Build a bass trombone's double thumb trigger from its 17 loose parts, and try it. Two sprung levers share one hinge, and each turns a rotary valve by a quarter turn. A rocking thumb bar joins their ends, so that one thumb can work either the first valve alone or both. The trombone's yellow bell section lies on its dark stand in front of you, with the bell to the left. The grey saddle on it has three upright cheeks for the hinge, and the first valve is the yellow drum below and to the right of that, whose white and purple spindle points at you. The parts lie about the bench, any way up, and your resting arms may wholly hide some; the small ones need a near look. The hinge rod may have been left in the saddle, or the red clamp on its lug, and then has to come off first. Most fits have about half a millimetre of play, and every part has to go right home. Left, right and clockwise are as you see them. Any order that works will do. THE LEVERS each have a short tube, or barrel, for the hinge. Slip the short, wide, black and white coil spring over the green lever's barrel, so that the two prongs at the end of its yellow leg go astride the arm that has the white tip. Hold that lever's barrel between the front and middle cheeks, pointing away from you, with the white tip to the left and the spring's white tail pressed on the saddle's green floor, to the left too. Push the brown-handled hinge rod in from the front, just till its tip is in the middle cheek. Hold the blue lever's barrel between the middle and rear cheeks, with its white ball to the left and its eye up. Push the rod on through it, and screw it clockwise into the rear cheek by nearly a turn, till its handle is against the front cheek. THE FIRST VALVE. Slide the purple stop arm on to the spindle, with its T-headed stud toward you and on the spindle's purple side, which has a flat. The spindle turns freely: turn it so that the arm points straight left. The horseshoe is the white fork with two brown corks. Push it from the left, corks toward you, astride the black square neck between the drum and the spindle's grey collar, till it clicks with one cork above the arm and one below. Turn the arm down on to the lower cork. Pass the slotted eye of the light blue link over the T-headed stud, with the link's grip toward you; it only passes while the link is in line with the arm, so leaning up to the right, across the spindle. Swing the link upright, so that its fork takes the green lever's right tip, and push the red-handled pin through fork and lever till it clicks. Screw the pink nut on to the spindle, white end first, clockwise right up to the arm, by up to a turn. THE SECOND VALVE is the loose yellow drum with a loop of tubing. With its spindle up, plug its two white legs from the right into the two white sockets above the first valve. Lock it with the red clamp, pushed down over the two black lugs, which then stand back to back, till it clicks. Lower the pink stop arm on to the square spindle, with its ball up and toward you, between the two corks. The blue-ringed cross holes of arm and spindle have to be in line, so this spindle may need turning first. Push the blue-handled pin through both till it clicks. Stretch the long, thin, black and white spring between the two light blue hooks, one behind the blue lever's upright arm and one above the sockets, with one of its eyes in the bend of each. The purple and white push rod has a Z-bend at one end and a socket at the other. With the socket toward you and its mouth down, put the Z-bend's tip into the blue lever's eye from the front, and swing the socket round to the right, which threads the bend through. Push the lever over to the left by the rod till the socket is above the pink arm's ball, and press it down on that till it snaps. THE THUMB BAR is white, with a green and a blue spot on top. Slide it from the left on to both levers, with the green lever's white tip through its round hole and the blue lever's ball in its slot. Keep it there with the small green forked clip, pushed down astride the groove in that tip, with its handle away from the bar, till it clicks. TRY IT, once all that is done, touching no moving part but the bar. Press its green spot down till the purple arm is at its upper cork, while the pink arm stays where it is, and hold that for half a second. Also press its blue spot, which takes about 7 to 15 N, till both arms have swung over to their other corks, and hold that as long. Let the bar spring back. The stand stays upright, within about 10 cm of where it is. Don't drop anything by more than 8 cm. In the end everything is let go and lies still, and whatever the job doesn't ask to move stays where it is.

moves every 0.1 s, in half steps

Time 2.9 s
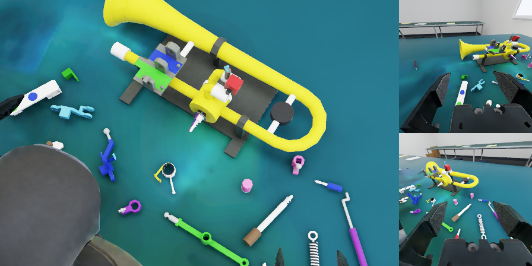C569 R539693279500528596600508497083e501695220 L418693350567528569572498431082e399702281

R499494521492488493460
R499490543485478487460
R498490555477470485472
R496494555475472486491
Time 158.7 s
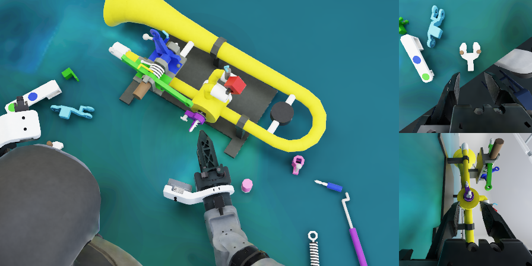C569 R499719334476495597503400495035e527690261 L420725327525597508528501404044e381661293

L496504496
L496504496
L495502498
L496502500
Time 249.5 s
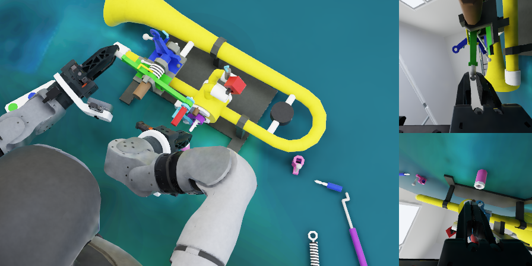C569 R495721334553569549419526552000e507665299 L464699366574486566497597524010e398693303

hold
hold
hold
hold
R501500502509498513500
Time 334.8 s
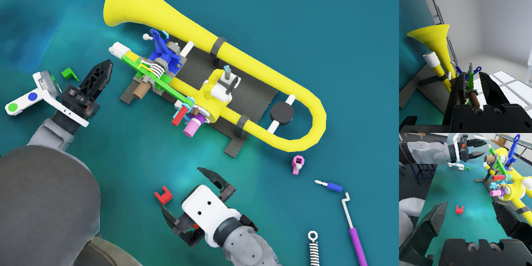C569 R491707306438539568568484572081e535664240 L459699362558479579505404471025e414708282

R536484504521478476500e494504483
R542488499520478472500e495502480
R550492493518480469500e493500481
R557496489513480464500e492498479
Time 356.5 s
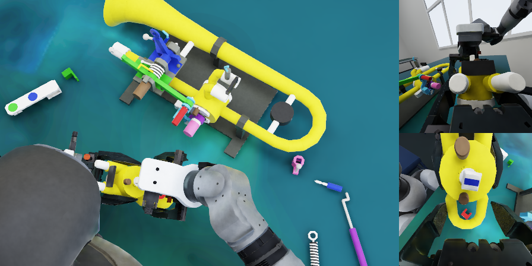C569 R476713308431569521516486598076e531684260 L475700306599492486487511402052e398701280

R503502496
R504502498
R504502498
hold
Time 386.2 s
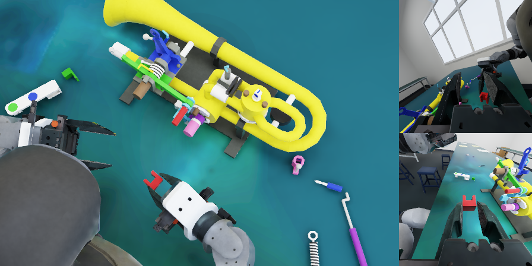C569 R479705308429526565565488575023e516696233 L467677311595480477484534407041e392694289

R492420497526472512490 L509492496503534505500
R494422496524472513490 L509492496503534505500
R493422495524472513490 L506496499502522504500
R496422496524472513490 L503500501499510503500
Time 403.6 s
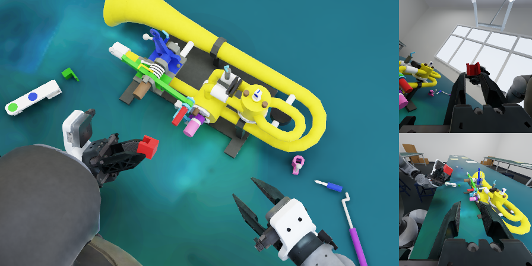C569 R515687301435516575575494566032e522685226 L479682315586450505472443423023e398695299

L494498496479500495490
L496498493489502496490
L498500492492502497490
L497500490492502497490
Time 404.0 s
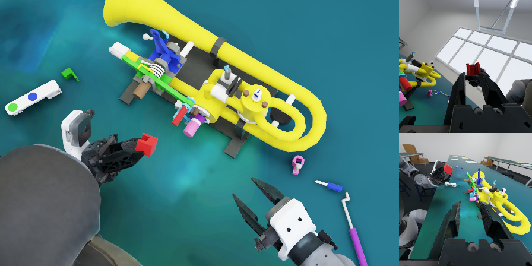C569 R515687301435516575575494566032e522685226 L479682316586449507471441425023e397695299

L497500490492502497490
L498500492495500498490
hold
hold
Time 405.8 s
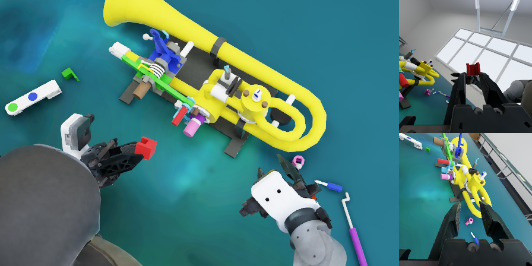C569 R527696315474541587573449546032e527682230 L479682315585449509471439427023e397695298

R539482547525516425500e514488515
R530466547533510423500e514486515
R517448547539504422500e515486517
R501434542546498421500e515484517
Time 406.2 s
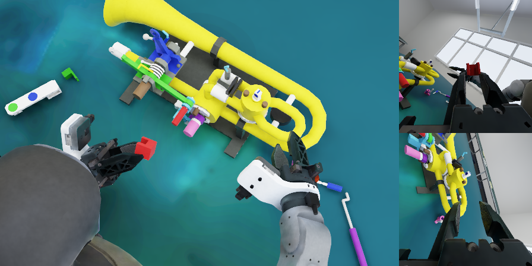C569 R532692322494532594548418531032e529679232 L479682315585449509471439427023e397695298

R479424535551492423500e513484516
R458416528555484426500e512484514
R437414518556476429500e513484516
R420420506557470431500e512484514
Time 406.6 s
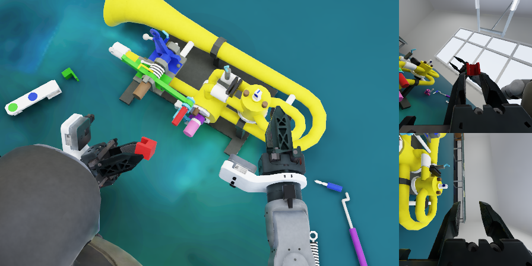C569 R525676328492499600501400499032e532676235 L479682315585449509471439427023e397695298

R404428492555464436500e511484513
R394440480554460442500e509484513
R390452468550456448500e508484512
R392464458546454454500e508484512
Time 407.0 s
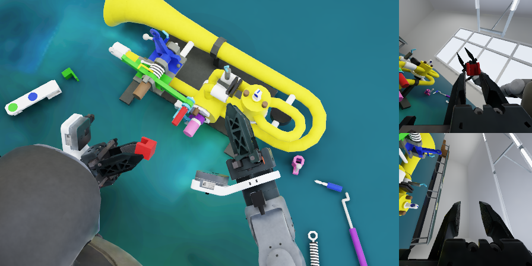C569 R507666324464475590474410465032e533673237 L479682315585449509471439427023e397695298

R399476450542454459500e507486510
R408486446536456464500e506488508
R419494446531460469500e504490507
R430500450525464474500e504490507
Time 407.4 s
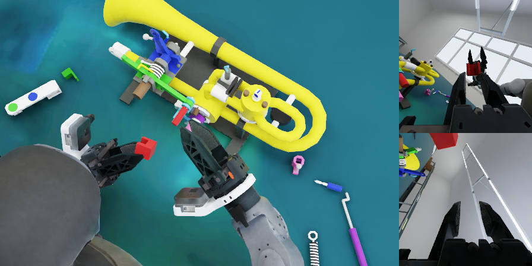C569 R492663315438468571469426440032e534670238 L479682315585449509471439427023e397695298

R445504456521468479500e504492507
R460506464514476484500e502494504
R475504477509484491500e501498502
R487502488504492496500e501500502
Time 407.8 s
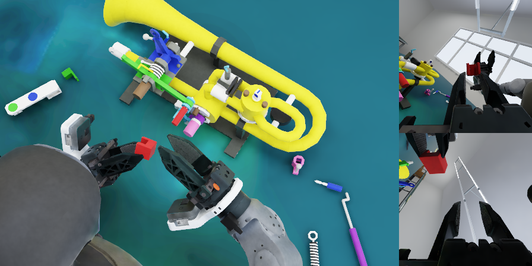C569 R486664310427468560472433431032e535669239 L479682315585449509471439427023e397695298

R493502495
R496500497
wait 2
R497528499502500499507
R497554499502500499507
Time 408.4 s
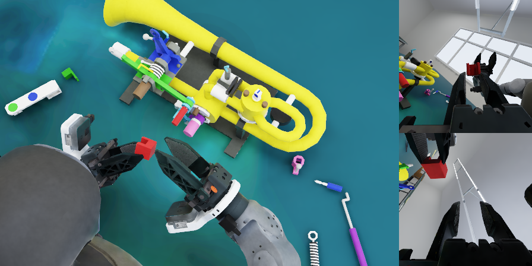C569 R485666309426467559474434430036e534671239 L479682315585449509471439427023e397695298

R501568502501500497505
R501564502
R500554500
R500534500
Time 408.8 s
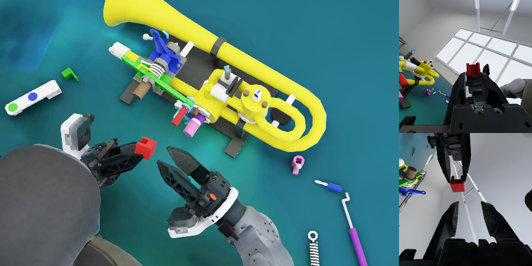C569 R485676309426468559473434430039e532678239 L479682315585449509471439427023e397695298

R500526500
R500524500
R500524500
R500520500
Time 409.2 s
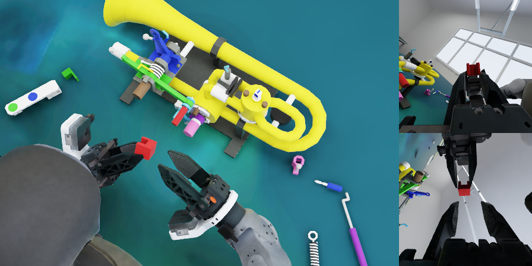C569 R485680309425469559473434430039e531680239 L479682315585449509471439427023e397695298

R499518498
R497516499
R497514499
R498514501
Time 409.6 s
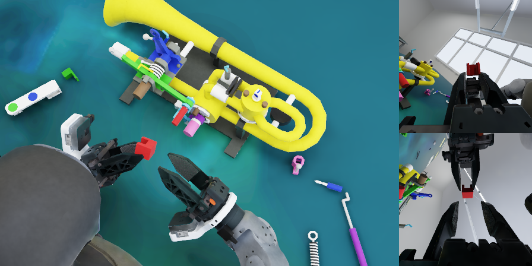C569 R485683309425469559473434430039e531682240 L479682315585449509471439427023e397695298

R500512500
R500508500
hold
hold
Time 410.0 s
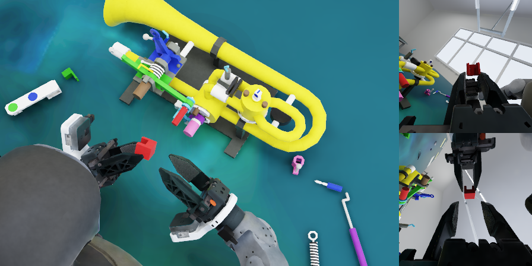C569 R486684309425469559473434430039e530683240 L479682315585449509471439427023e397695298

hold
hold
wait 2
R490494507504504503500
R484492513505506506500
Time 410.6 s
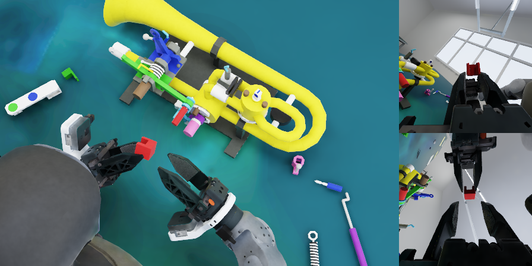C569 R485684310427467559473434430039e530684240 L479682315585449509471439427023e397695298

R480490514505506506500
R483492511504504504500
R487494506
R489494505
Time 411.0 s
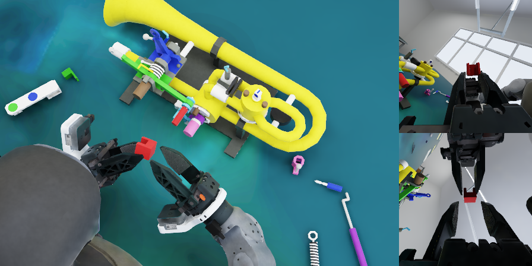C569 R482683312429464560473435429039e528687241 L479682315585449509471439427023e397695298

R489494505
R487494506
R487494506
R487494506
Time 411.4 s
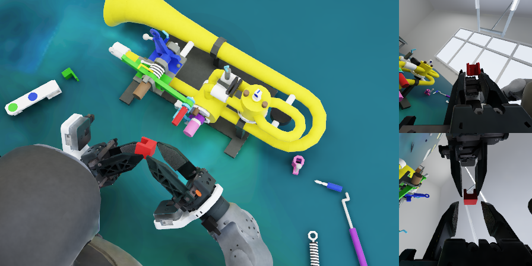C569 R481682313429464560472436429039e528688243 L479682315585449509471439427023e397695298

R490496503
R494498501
R496498500501500502469
R496498500501500502469
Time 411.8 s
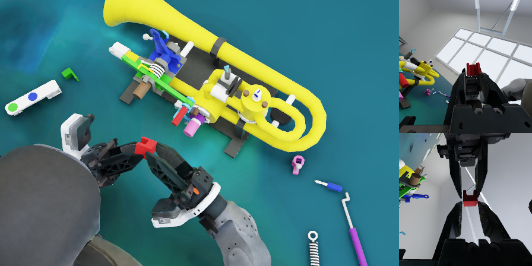C569 R480681314429463560473436428025e528688243 L479682315585449509471439427023e397695298

R497500499500500500482
R497500499500500500486
R497500499500500500486
R497500499500500500486
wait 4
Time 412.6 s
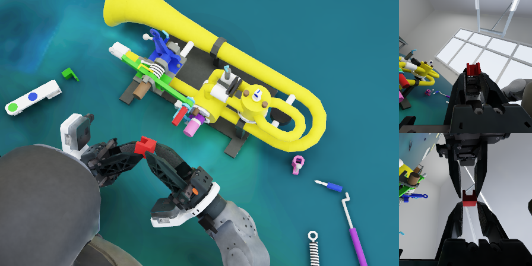C569 R480681314429463560472436428023e528689243 L479682315585449509471439426023e397695298

L500500500500502500514
L500500500500502500510
L500500500500500500506
L500500504
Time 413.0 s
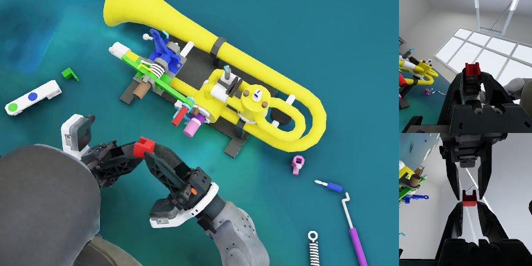C569 R479682314429463560473435429023e528689243 L479682314585449508470439427032e397695298

L500500504
hold
hold
hold
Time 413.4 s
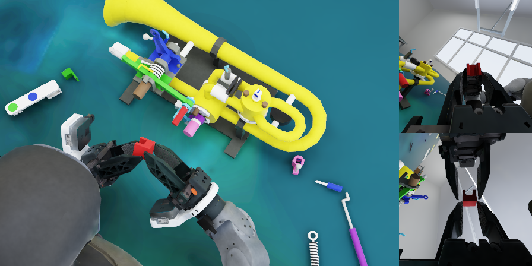C569 R479681314429463560473436428023e528689243 L479682314585449509471439427032e397695298

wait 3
L488506499
L479512497
R515500526483504497490 L470518497
R530500552468510494490 L470518497
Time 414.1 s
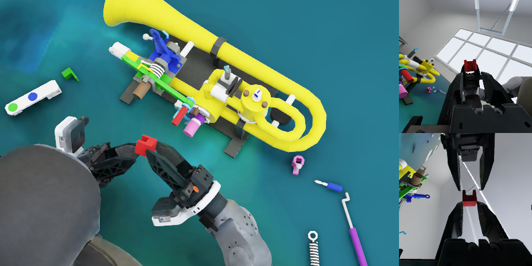C569 R481681316429468563470433432023e529687244 L475684314585449509471439427032e395695296

R541498569457514495490 L479512499
R543498572455516496490 L491506500
R539506568455516491490 L496502500
R537512564454516489490 L497502499
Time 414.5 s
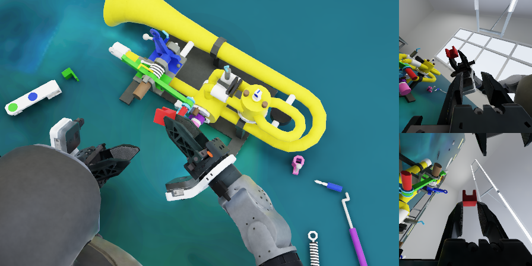C569 R487682328434490574460421454023e533681251 L474685314585448509470439426032e395694296

R530518556455514487490
R529522553457514486490
R526528547457514481490
R527528545459514480490
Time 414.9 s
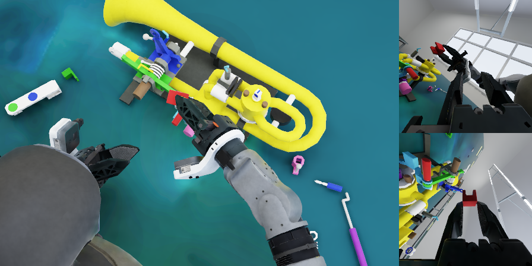C569 R492685337441517579447418477023e535676258 L474685314585449509471439426032e394694296

R527526536460514478490
R527526531462514477490
R527524527462514474490
R529522526464514473490
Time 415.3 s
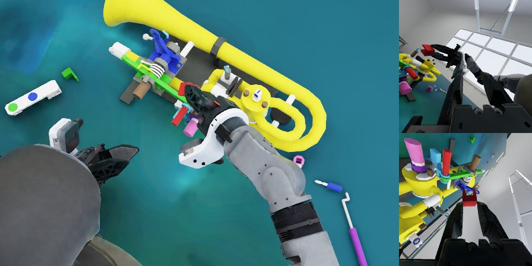C569 R496689342452543576433426499023e535671265 L473685314585449509471439426032e394694296

R530520521466516472490
R531516518466516472490
R531510513470516471490
R533506512469516469490
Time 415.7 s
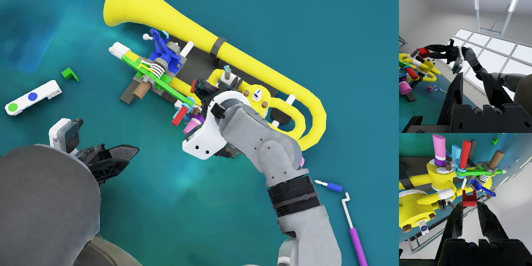C569 R501692345469565569420442519023e534666273 L473685314585449509471439426032e394694296

R533502508472518467490
R533498508472520467490
R531494504475520468490
R530488503477522467490
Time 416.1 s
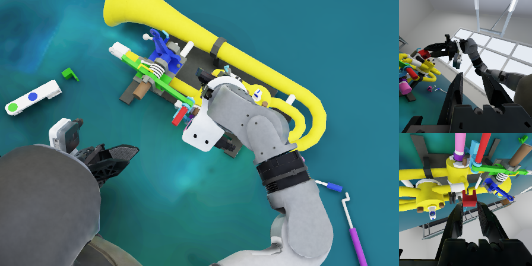C569 R505693346491580559413465534023e530661280 L473685314585449509471439426032e394694296

R530484501479524466490
R527478500479524466490
R528480502480524465490
R530482503480524465490
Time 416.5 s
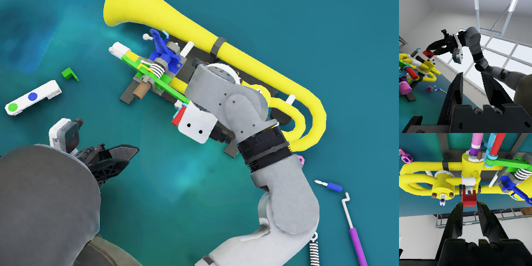C569 R509691346516586548413490547023e526657286 L473685314585449509471439426032e394694296

R527494509488518477490
R522500513495512489490e486474512
R519500515500506496490e493476504
R512500514
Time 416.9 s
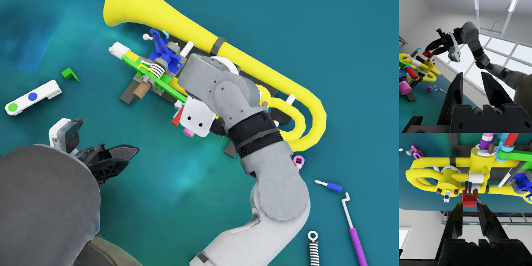C569 R512692347525587542415499552023e523654289 L473685314585449509471439426032e394694296

R510502511
R506496513
R507496514
R509496513
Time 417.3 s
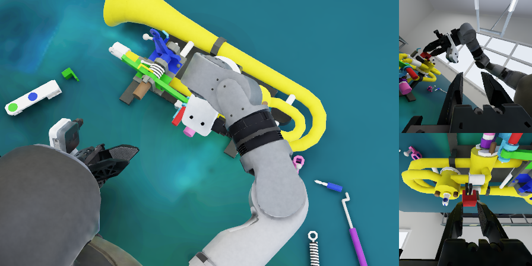C569 R513694348524588542415499552023e522654289 L473685314585449509471439426032e394694296

R508492512
R507490510
R506488508
R505488506
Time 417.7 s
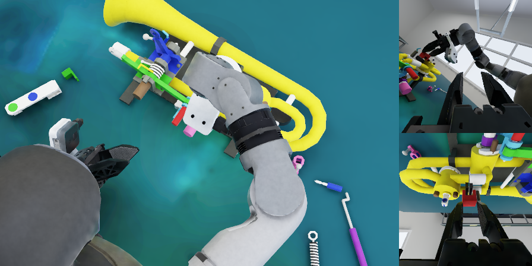C569 R513694349524588542415499553023e522654290 L473685314585449509471439426032e394694296

R505486506
R505486506
R504488504
R502492504
